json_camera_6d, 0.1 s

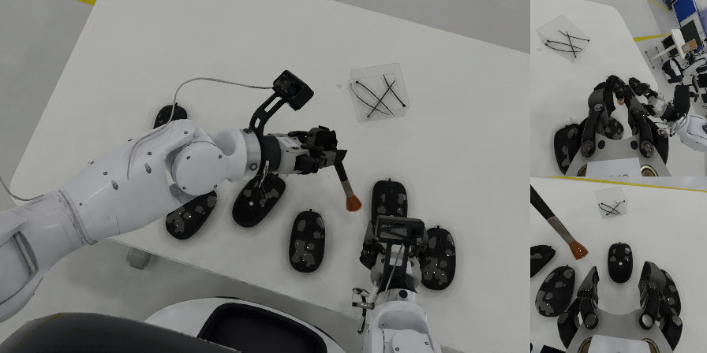R 216 87 1084, 9 -71 70, 99 9 -4, 74. L 112 -39 1025, 89 -5 45, 43 45 -78, 14. Camera 1121, 0 -32 -95
{"right": {"position": [0.216, 0.087, 1.084], "rotation": [0.040, -0.698, -0.715, 0.995, 0.095, -0.037], "gripper": 0.074}, "left": {"position": [0.112, -0.039, 1.025], "rotation": [0.167, -0.890, -0.425, 0.426, 0.454, -0.783], "gripper": 0.014}}

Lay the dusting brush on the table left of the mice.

{"right": {"position": [0.218, 0.084, 1.111], "rotation": [0.040, -0.702, -0.711, 0.995, 0.095, -0.038], "gripper": 0.073}, "left": {"position": [0.112, -0.040, 1.025], "rotation": [0.167, -0.890, -0.425, 0.426, 0.453, -0.783], "gripper": 0.000}}
